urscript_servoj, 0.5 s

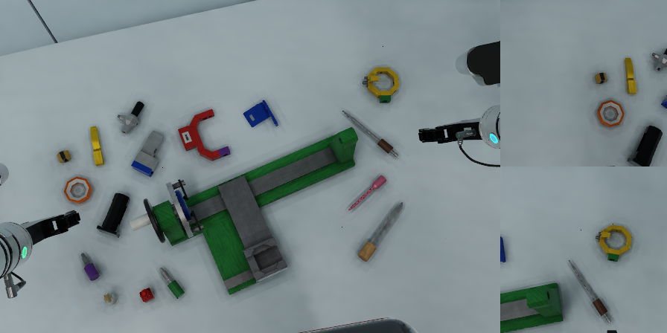R joints 26 50 -131 -112 -116 -51 -129, 329 -315 184, 33 9 -94, -3 -99 -10, 62. L joints -26 -57 125 111 117 58 130, 345 286 184, 33 -10 -94, -3 -99 10, 62. Camera 112 49 1063, 26 -7 -96, -26 -97 0
servoj([0.4456, 0.8727, -2.2917, -1.9477, -2.0308, -0.8970, -2.2462]) # right
rq_move(0) # right
servoj([-0.4455, -0.9865, 2.1893, 1.9351, 2.0343, 1.0072, 2.2768]) # left
rq_move(0) # left

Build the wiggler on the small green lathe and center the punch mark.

servoj([0.4448, 0.8727, -2.2918, -1.9479, -2.0308, -0.8965, -2.2462]) # right
servoj([-0.3869, -0.9361, 2.1906, 1.8956, 1.8595, 0.8401, 2.6933]) # left
rq_move(117) # left
